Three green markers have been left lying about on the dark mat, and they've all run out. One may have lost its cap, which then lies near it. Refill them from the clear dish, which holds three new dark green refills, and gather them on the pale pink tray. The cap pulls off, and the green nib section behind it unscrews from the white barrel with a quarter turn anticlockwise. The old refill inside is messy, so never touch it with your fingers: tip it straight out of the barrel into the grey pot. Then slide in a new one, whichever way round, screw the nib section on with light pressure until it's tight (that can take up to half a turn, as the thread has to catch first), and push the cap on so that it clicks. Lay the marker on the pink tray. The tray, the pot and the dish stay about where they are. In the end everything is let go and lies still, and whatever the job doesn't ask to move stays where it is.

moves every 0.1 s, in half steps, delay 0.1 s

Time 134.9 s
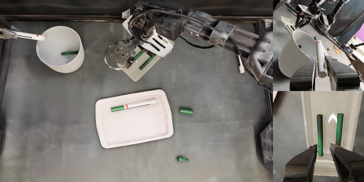C576 R514670319503600497426504567018 L422642319599498485487430430013

R498492500
R499492502
R498494500
R498494500
hold
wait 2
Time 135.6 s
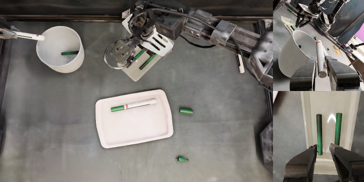C576 R514669319502600498426503567018 L422642319599498485487430430013

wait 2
R510506498 L506494499502500516490
R518510498 L510488499506500532490
R517520496 L514480497511500543490
R512526497 L517478494511502545490
R507530496 L518480491512502547490
R507532494 L519482493512502547490
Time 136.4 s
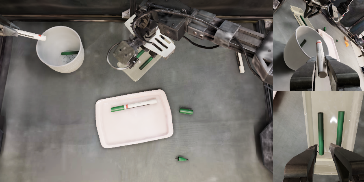C576 R515671319501600499426501567018 L425638319594530486511432427013

R507532494 L517480496512502547490
R506534492 L516478500512502547490
R506536492 L516476504514502546490
R506538490497498495500 L516476504516504546490
R508540490497498495500 L516474506516504546490
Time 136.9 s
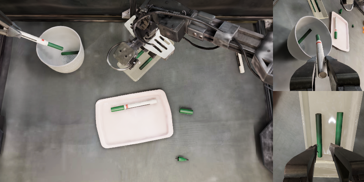C576 R515672320500600500426500567018 L428634317580559487530442424013

R510538489497498495500 L516472506516504546490
R510536489497500495500 L510478508514502530490
R510532489496500493500 L511478510513502526490
R510528489497500495500 L509480512511500526490
R510528491497500495500 L513478511511502528490
